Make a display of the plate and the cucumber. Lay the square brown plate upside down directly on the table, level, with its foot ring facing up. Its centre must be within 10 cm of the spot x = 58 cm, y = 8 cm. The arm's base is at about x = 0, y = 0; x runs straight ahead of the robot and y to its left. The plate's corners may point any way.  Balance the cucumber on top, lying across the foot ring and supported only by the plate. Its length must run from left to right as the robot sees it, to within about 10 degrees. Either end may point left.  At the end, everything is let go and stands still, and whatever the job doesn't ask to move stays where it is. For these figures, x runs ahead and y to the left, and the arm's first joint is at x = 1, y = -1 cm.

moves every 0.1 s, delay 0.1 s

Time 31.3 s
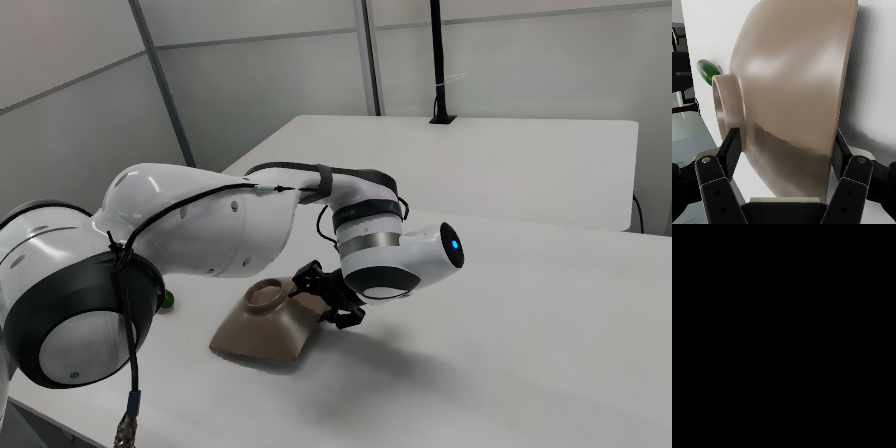C532 R453659426424554535551584481070e425562336

R522511490498498497500
R521509490498498497500
R518508490498498498500
R513508491498497499500
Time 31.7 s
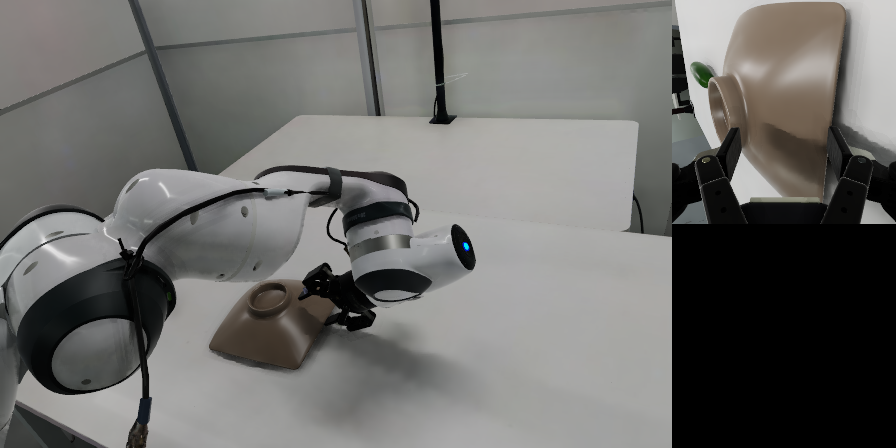C532 R458660425425556536552583480070e427564336

R511510490498497499500
R511512490497497499500
R512513489497497499500
R513513489497497499500
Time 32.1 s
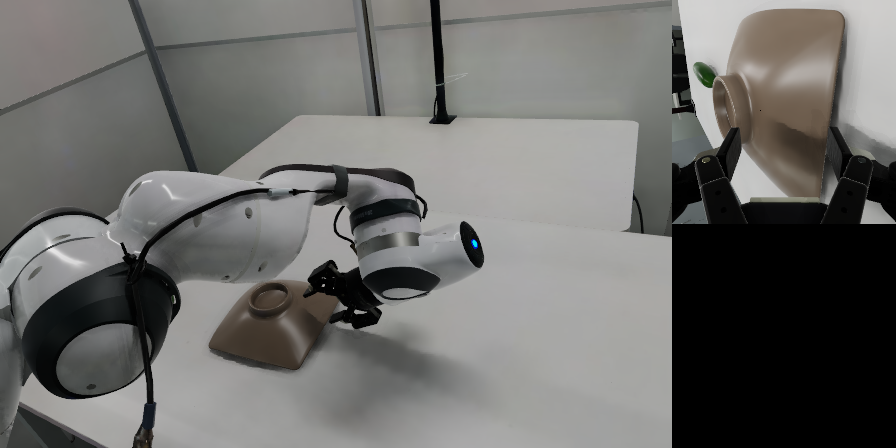C532 R461658425425555536552583481070e428565336

R510513489497498499500
R508513490497498499500
R505513491497498499500
R504513492497497499500
